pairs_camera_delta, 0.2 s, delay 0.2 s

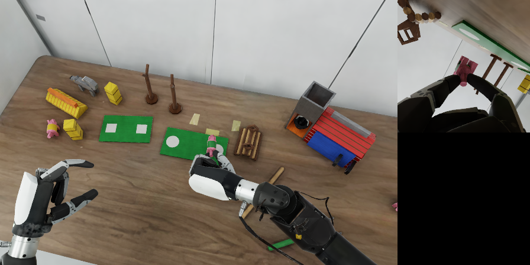R 33 54 763, 0 -79 61, -88 29 37, 8, tips -6 141 175, -4 169 169, -12 129 110, -34 125 105, -51 127 109. L -222 97 594, 92 -15 37, -2 -94 -33, 50, tips 56 120 171, 51 191 164, 41 132 105, 62 129 97, 78 128 96. Camera 764, 0 -48 -88

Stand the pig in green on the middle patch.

R: position x=-22 y=-6 z=+10 rotation rx=-1.8 ry=+1.2 rz=+1.9 grip=-8 thumb thumb_x=+0 thumb_y=+0 thumb_z=+0 index index_x=+0 index_y=+0 index_z=+0 | L: position x=+0 y=+0 z=+0 rotation rx=-0.1 ry=+0.0 rz=+0.0 grip=-1 index index_x=+0 index_y=+1 index_z=+0 middle middle_x=+0 middle_y=+0 middle_z=+0 ring ring_x=+0 ring_y=+0 ring_z=+0 little little_x=+0 little_y=+0 little_z=+0
